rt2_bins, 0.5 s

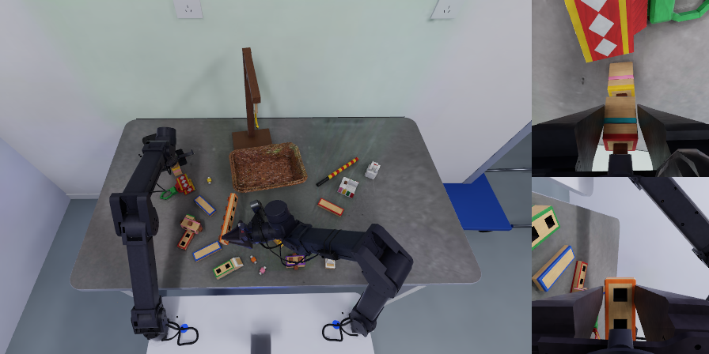R 222 97 153, -3 96 -27, -7 27 96, 31. L 565 330 80, 46 16 -87, -35 94 -1, 31. Camera -92 -8 955, 56 -2 -83, -3 -100 1

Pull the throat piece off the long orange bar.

0 128 128 128 128 128 128 254 129 128 127 128 128 128 255
